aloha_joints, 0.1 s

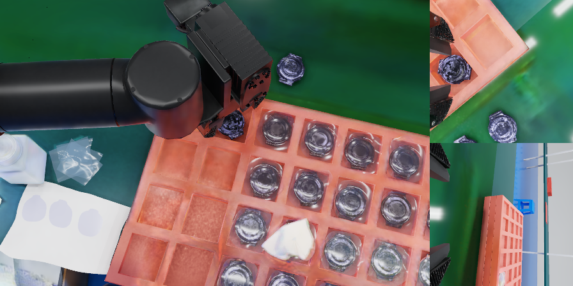R joints 1 -15 -32 -147 -15 71 35, 477 -324 156, 92 28 -29, 28 -96 -3, 82. L joints -85 31 -87 -106 171 -33 89, 445 50 48, -1 -2 -100, 75 -67 0, 42. Camera 205 19 813, 24 6 -97, 23 -97 0
[-1.484, 0.540, -1.524, -1.842, 2.989, -0.579, 1.553, 0.51, 0.024, -0.256, -0.556, -2.566, -0.269, 1.247, 0.615, 1.00]

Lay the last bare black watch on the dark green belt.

[-1.483, 0.534, -1.529, -1.838, 2.985, -0.584, 1.552, 0.51, 0.024, -0.256, -0.556, -2.566, -0.269, 1.247, 0.615, 1.00]
